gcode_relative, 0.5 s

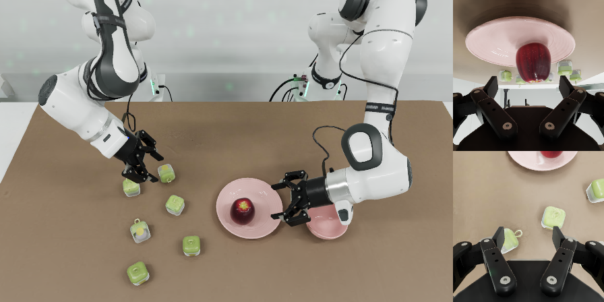R 556 -229 132, 4 55 -83, 99 -13 -3, 69. L 644 91 97, -10 -80 -59, 99 -13 0, 88. Camera 1042 -65 880, -59 3 -81, 3 100 2

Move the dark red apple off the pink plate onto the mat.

T1 G91 G1 X0.2 Y2.2 Z-3.3 A0.6 B-0.5 C0.8 S68.5
T2 G91 G1 X-1.0 Y-7.9 Z-5.7 A0.0 B0.1 C-0.2 S87.6
